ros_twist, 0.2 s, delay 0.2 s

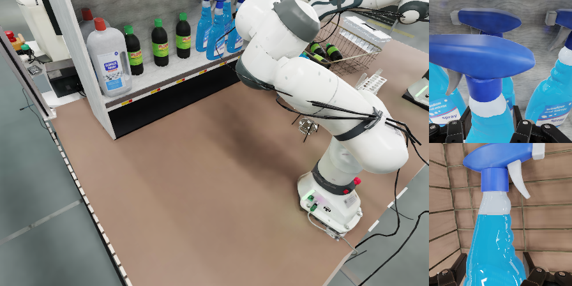R 711 -216 23, 0 21 -98, -26 -94 -20, 76. L 745 286 341, 86 3 -51, 5 -100 1, 54. Camera -58 1145 768, 47 -47 -75, -63 -77 9

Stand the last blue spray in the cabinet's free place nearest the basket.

right_twist: {linear: {x: 0.000, y: -0.016, z: 0.117}, angular: {x: 0.00, y: 0.00, z: 0.00}}
right_gripper: {position: 0.036}
left_twist: {linear: {x: -0.028, y: 0.001, z: 0.002}, angular: {x: -0.03, y: 0.00, z: 0.01}}
left_gripper: {position: 0.071}
